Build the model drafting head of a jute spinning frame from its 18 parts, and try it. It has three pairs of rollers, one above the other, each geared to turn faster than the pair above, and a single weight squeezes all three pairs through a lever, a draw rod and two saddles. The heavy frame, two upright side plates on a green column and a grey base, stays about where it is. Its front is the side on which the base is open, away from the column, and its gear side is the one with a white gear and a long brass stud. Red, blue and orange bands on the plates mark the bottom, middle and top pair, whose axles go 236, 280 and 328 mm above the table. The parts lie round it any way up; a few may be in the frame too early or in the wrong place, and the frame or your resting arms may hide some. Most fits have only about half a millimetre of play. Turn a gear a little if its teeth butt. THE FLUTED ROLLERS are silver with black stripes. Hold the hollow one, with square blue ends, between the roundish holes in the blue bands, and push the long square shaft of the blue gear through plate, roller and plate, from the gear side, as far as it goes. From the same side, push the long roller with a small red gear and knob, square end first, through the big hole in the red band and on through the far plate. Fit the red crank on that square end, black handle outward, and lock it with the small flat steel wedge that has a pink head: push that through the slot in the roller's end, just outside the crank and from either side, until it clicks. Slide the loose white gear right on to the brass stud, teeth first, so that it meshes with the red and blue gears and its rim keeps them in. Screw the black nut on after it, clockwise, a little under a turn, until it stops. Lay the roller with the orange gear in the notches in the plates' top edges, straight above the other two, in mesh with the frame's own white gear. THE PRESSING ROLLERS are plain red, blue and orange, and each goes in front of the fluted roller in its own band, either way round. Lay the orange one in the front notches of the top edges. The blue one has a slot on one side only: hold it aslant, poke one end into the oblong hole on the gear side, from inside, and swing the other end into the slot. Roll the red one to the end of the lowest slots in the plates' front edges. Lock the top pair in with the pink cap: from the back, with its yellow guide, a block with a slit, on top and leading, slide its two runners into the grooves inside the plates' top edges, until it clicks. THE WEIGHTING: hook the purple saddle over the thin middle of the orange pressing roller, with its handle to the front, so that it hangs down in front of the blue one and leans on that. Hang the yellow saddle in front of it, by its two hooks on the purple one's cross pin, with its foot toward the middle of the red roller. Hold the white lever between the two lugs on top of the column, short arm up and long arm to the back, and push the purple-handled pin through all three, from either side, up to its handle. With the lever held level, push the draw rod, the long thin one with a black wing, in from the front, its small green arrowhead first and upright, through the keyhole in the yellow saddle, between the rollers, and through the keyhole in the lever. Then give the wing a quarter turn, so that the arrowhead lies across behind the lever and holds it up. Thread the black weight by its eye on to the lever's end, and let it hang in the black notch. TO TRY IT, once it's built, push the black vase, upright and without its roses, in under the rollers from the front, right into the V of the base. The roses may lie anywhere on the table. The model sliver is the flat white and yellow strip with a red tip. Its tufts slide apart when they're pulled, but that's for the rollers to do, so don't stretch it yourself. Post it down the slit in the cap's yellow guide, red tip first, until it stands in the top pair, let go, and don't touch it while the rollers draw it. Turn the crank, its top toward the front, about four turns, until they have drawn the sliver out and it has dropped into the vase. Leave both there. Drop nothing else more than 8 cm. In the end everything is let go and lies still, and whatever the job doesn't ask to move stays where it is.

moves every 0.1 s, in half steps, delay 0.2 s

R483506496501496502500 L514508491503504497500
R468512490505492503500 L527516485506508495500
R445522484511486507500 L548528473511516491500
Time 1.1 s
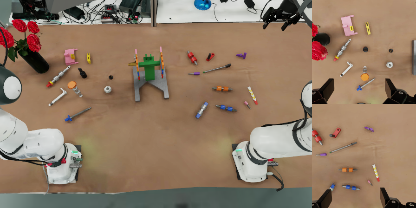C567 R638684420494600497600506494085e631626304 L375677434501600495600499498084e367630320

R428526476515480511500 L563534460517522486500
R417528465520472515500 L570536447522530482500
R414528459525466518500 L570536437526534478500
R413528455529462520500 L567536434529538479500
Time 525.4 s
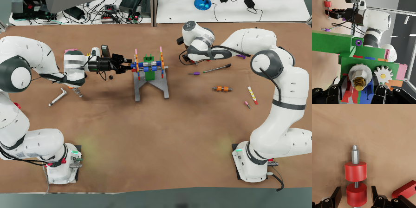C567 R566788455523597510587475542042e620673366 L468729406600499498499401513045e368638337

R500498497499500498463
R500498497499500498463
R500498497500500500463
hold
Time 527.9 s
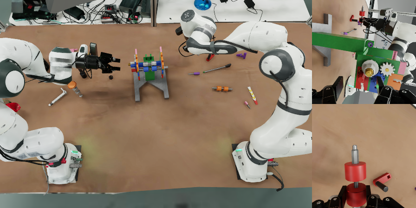C567 R563758455528594521584466543038e620657356 L450733408598519499519403515060e366633328

R501422460503492495490 L483530511499498530500
R497414459508490494490 L479536515498498533500
R498428463503492495490e494448445 L486526514499498524500
R498424460506492495490e493446438 L488522517500498526500
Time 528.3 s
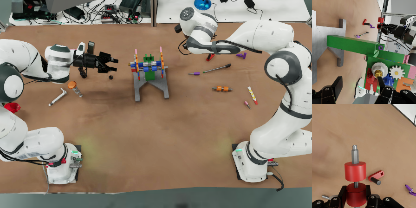C567 R561747451529592526581462544038e620651350 L446737409594533499533407516060e368632324

R497420459506492492490 L487524519500498528500
R493412457509490492490 L485528520498498533500
R494428461505492493490 L493518519499498524500
R493424457506490492490 L492518522499498524500
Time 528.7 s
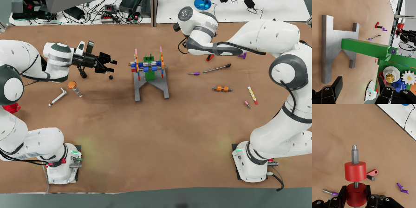C567 R559736448531589533578456544038e619644343 L442741410589546500545413517060e369631322

R490422454506490492490 L491524523499498527500
R485416450509488492490 L488530526500498531500
R490430456505490493490 L494522524499498524500
R490428454506490492490 L496520524499498524500
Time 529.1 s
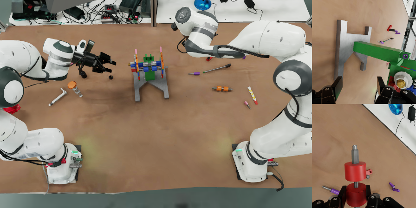C567 R556726443533586539575451544038e617639336 L439745412581558500557420518060e369630321

R487426451506490492490 L495522522500498526500
R484418446508488491490 L494526524500498531500
R487432453506490492490 L499520521501498523500
R486430449508490491490 L499522521501498523500
